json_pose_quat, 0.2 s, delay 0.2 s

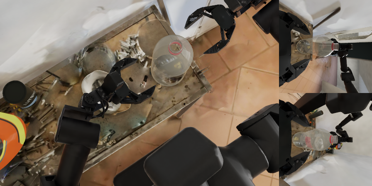R 368 -287 215, -3 91 -42, 100 3 -1, 103. L 364 -111 214, 2 -91 -42, -100 -2 0, 103. Camera 150 61 1350, 15 -9 -98, -54 -84 0
{"right": {"position": [0.368, -0.287, 0.215], "rotation": [0.390, -0.586, -0.604, -0.374], "gripper": 0.103}, "left": {"position": [0.364, -0.111, 0.214], "rotation": [0.377, 0.601, -0.590, 0.387], "gripper": 0.103}}

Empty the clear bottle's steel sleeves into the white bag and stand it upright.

{"right": {"position": [0.370, -0.298, 0.223], "rotation": [0.388, -0.588, -0.605, -0.373]}, "left": {"position": [0.364, -0.102, 0.223], "rotation": [0.375, 0.602, -0.589, 0.387]}}
